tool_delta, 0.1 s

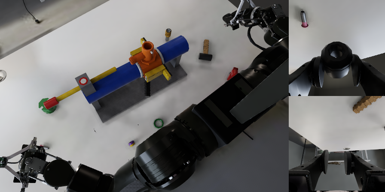R 369 695 651, -35 64 69, -89 -1 -45, 35. L -412 746 43, -57 82 2, -4 -1 -100, 43. Camera 852, 0 93 37, 100 0 0

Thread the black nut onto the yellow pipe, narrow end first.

R500500500500500500500 L474451459511491524486
